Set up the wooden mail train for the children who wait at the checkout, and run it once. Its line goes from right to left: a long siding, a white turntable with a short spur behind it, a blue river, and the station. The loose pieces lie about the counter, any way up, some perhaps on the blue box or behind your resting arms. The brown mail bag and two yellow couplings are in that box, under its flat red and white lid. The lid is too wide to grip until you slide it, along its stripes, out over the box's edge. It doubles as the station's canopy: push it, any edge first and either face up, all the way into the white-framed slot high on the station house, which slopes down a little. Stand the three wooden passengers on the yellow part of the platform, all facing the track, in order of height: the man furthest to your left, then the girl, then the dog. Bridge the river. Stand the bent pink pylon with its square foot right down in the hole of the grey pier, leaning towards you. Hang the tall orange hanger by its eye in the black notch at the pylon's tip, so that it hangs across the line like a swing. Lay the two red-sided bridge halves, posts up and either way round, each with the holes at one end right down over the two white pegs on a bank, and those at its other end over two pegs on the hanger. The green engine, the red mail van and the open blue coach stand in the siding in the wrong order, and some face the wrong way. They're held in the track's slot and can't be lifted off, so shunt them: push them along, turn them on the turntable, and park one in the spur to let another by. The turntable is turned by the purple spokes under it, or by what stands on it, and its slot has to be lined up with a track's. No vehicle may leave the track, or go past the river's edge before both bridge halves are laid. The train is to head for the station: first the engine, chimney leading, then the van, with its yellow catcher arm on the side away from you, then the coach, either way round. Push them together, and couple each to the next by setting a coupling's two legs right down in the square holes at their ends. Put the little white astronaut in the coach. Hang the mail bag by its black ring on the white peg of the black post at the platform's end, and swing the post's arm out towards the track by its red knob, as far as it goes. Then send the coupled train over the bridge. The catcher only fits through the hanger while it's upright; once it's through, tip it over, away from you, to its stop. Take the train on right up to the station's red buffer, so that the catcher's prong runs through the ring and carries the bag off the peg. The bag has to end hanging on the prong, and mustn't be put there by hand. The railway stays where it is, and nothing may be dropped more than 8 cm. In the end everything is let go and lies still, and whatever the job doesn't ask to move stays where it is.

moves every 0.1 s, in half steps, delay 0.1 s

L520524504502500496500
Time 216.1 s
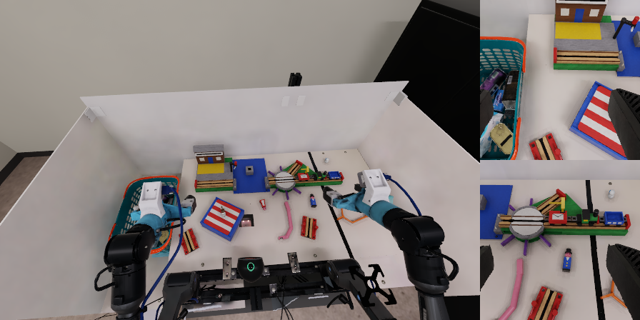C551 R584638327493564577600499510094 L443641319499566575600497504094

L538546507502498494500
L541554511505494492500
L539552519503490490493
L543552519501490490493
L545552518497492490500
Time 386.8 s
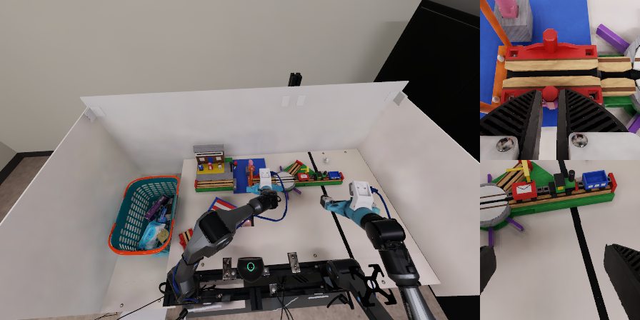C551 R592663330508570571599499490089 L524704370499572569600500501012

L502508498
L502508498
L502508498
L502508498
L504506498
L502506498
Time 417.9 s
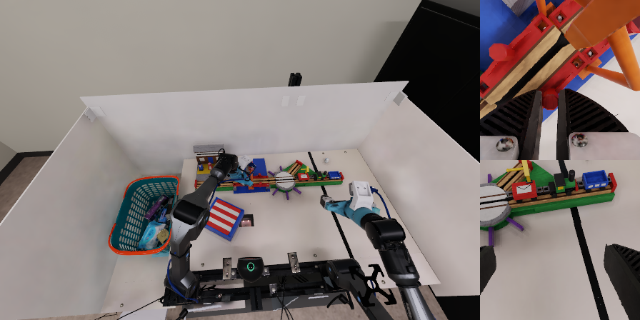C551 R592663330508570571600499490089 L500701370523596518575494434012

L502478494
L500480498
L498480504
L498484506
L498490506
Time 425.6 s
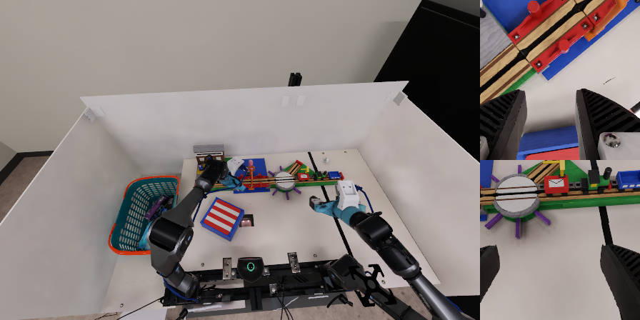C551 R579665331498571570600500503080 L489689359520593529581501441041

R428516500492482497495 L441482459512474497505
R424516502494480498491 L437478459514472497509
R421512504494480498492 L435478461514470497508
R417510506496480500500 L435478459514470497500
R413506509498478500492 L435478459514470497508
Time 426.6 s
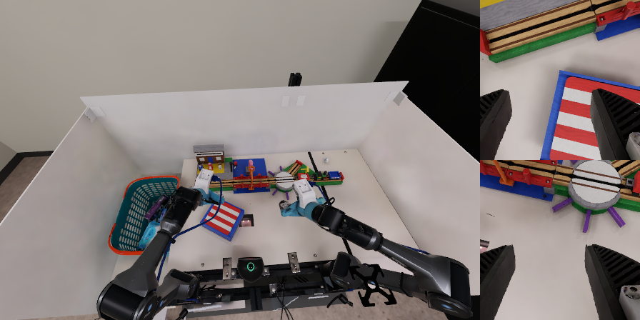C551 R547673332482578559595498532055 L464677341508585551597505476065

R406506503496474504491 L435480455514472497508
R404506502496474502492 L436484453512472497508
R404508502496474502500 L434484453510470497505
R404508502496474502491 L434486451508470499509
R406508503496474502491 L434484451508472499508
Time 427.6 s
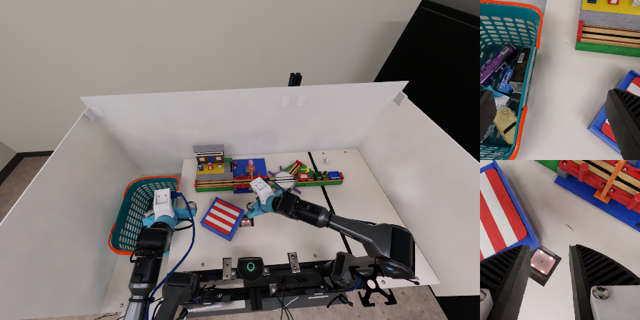C551 R509680334464583543579502562031 L435664321485572568598501520089

R406506501496474504492 L489504487
R406506501496474504495 L504510498
R406506501496474504491 L506512502
R406506499496474504492 L506512502
R406506497494474502500 L504512502
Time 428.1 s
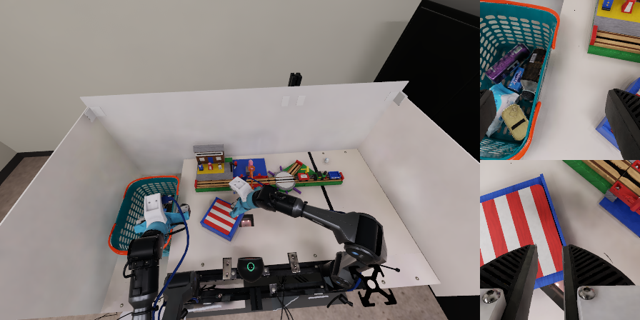C551 R489684335457585531565506575016 L432662318482570569597500525089

R408506497494474502493 L504508502
R412508495494474500493 L504504502
R420510494494474500500 L502502502
R444506492494482500500
R455502490494484500492
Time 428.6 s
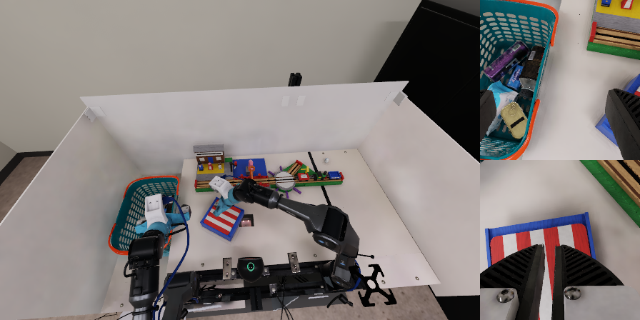C551 R471688336452585521552509585008 L432663318483571569597500524089

R459500491496486500492
R460498493496486500500
R466498493496488500500
R473498492496490500500
R479496492498492500500
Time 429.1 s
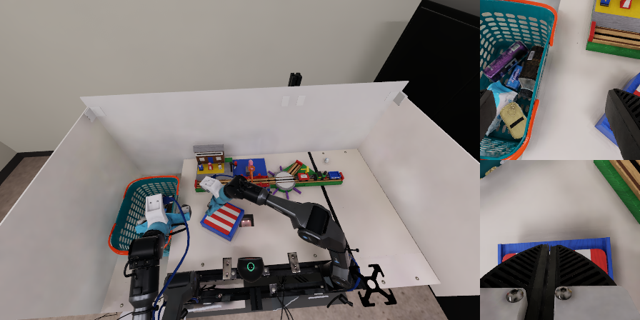C551 R463689336451586515546511588000 L432663318484571569597500523089

R481496492498492500500
R483496491498494500500
R483496491498494500500
R483494491498494500500
R489492491498494500500
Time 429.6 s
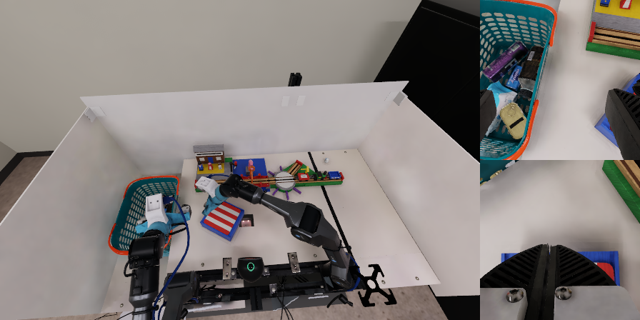C551 R459690337451586513543511590000 L432663318484571569597500524089

R495492490
R499492490
R499492492
R499492492
R499490492
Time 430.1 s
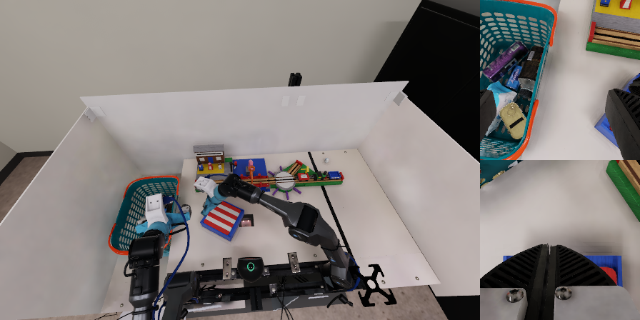C551 R459690336451586512542511590000 L432663318484571569597500524089

R498492494
R498494496
R498496496
hold
hold
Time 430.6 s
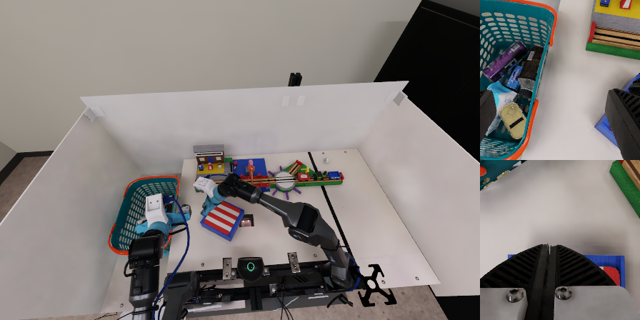C551 R458690335451586511541512590000 L432663318484571569597500524089

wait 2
R498528500
R496556498
R494566500
R492558499
R492542503
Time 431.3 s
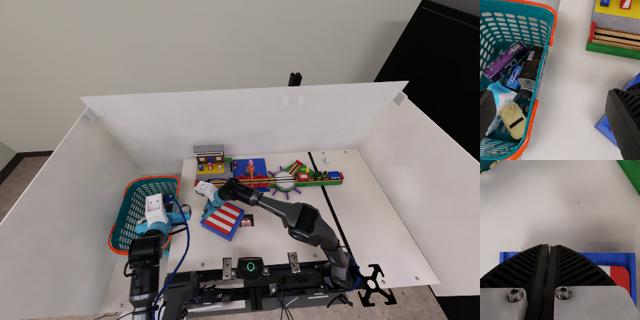C551 R459698334452587510541512590000 L432663318484571569597500524089

R494534504
R496522504
R498516502
R508510497
R521508494
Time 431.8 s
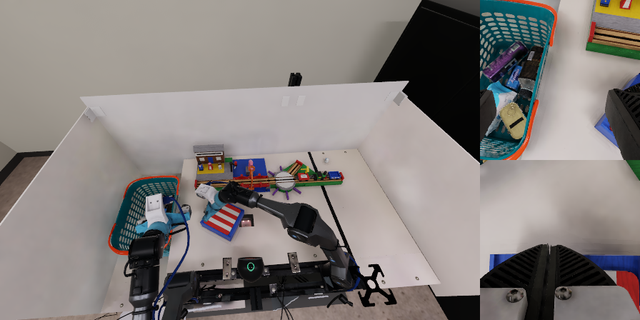C551 R459702334451587511541512590000 L432663318484571569597500524089

R527504490
R531500488
R533502489
R533504489
R533504489
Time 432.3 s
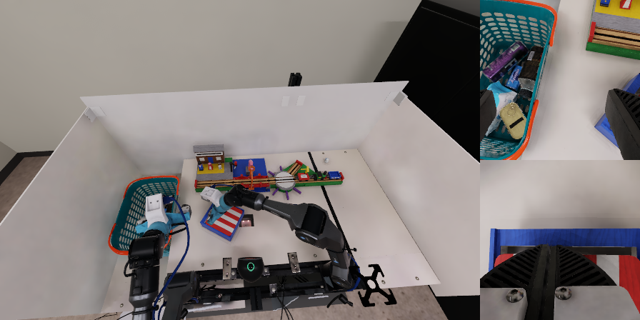C551 R464702331451587510541512590000 L432663318484571569597500524089

R533504491
R522502496
R512502501
R504486504
R497470508
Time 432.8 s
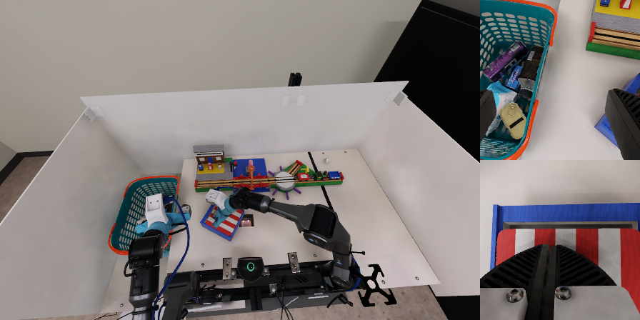C551 R468702329451587510540512591000 L432663318484571569597500524089

R495456510
R495448510
R501466510
R505482508
R506494506
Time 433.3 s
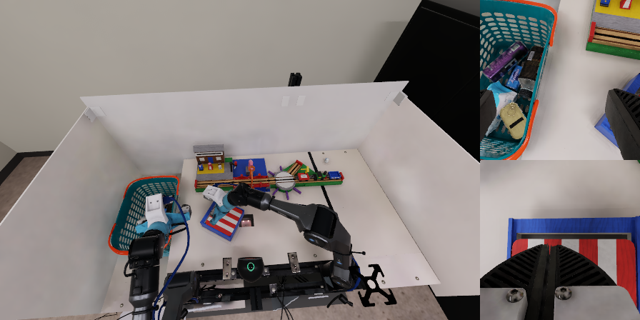C551 R467695329450586510540513591000 L432663318484571569597500524089

R506496506
R505496508
R505496508
R504496506
R502496504
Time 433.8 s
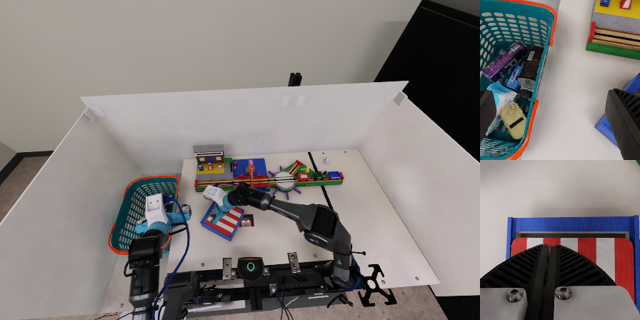C551 R467695329450586510540512591000 L432663318484571569597500524089

hold
hold
hold
R473480514
R444458528
R452468522
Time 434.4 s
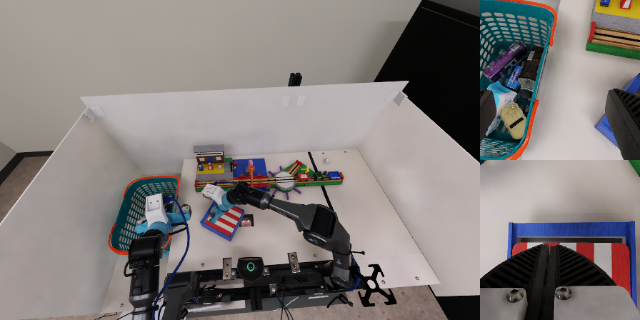C551 R463690332449585511540512591000 L432663318484571569597500524089

R479492508
R498516500
R502522498
R500518498
R500514500
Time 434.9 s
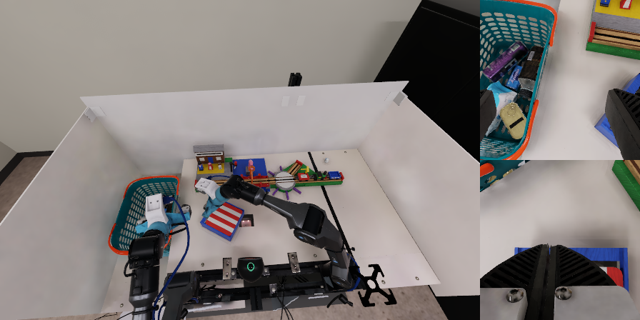C551 R460688333450586511541512590000 L432663318484571569597500524089

R500512500
R500508500
hold
hold
hold
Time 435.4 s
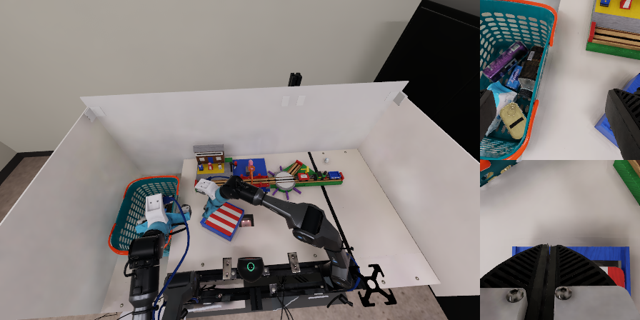C551 R460690333450586511541512590000 L432663318484571569597500524089

R500528502
R502558506
R502570506
R498564506
R494544506
R492528505
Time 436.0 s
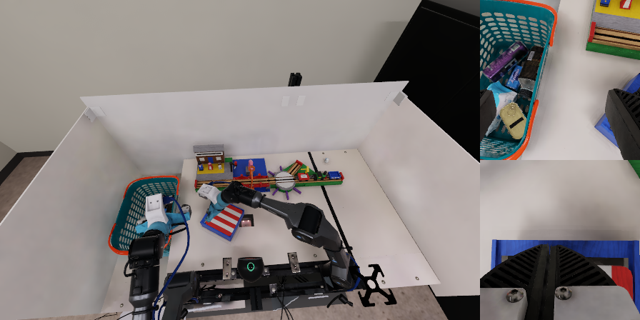C551 R461701333452587511541511591000 L432663318484571569597500524089

R494514504
R494506502
R508502497
R519502489
R529500484
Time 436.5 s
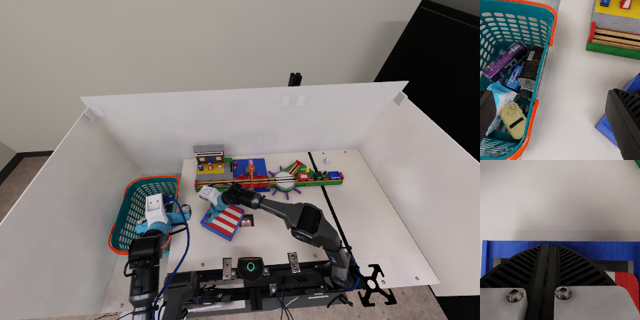C551 R462704333452587511541511591000 L432663318484571569597500524089

R531496484
R531494484
R529494484
R519494489
R508494497
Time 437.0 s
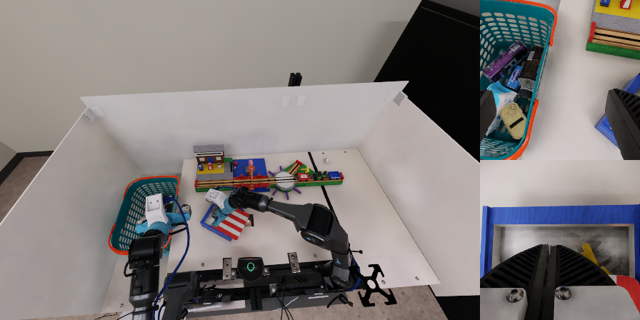C551 R469704330452587511541511591000 L432663318484571569597500524089

R498478502
R494464504
R492450503
R492442503
R496456502
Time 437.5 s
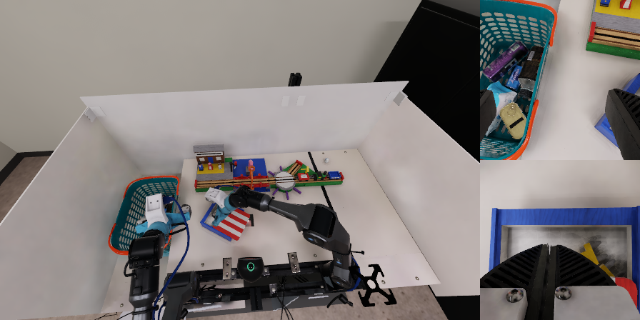C551 R468699330451587510540512591000 L432663318484571569597500524089

R500472500
R500484500
R500490500
R500488500
R500490502
